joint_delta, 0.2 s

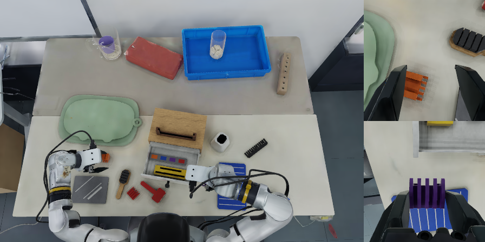R joints -109 -78 88 -39 71 68 37, 204 -125 119, 3 15 -99, 99 -17 1, 36. L joints -28 66 -15 30 -19 -8 -85, 280 244 75, 19 -63 -76, -98 -19 -9, 50. Camera 56 -44 1085, 35 1 -94, 1 -100 -1

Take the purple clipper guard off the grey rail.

R547493495425617509333464 L423490455554570478472501
